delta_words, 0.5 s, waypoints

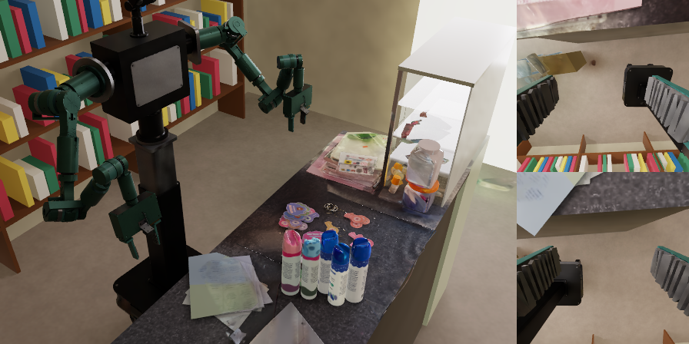R -358 1135 1232, 16 97 -15, -62 -2 -79, 80. L 169 1113 1994, 1 100 0, -63 1 -78, 80. Base. Camera 1281, 0 56 83, 100 0 0

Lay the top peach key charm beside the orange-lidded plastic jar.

R right 0 L right 0 tipaway 0 B524496492
